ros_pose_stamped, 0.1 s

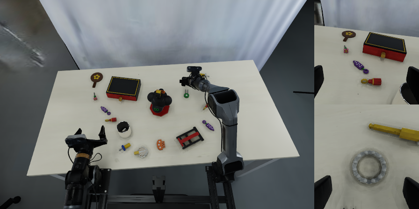R 536 -241 55, 63 -9 -77, -14 -99 0, 85. L 182 294 188, 97 0 -24, 3 -99 10, 100. Camera -161 4 934, 53 -2 -85, -5 -100 -1
right_pose: {position: {x: 0.5360, y: -0.2410, z: 0.0550}, orientation: {x: 0.938, y: -0.067, z: 0.338, w: 0.025}}
right_gripper: {position: 0.0854}
left_pose: {position: {x: 0.1821, y: 0.2941, z: 0.1882}, orientation: {x: 0.788, y: 0.041, z: 0.614, w: 0.030}}
left_gripper: {position: 0.0998}

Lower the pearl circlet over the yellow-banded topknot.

right_pose: {position: {x: 0.5404, y: -0.2417, z: 0.0513}, orientation: {x: 0.937, y: -0.086, z: 0.338, w: 0.032}}
right_gripper: {position: 0.0799}
